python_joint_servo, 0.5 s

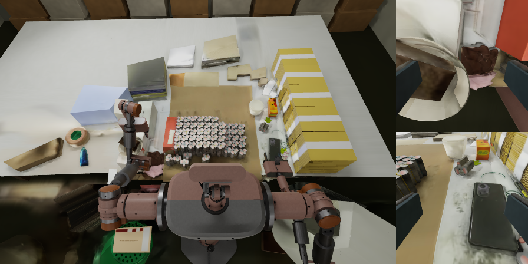R joints 61 -79 -81 -122 17 26 -1, 369 -384 103, 93 0 -37, -1 -100 -3, 78. L joints -127 -88 100 -111 -15 147 -20, 451 412 209, -1 -2 -100, 2 -100 2, 78. Camera -151 39 1281, 50 2 -86, 0 -100 -2
right.servo_j([1.063, -1.386, -1.422, -2.136, 0.290, 0.458, -0.026])
right.gripper.move(0.078)
left.servo_j([-2.217, -1.541, 1.739, -1.937, -0.260, 2.574, -0.351])
left.gripper.move(0.078)

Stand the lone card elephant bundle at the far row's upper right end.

right.servo_j([1.154, -1.705, -1.632, -2.237, 0.025, 0.784, -0.186])
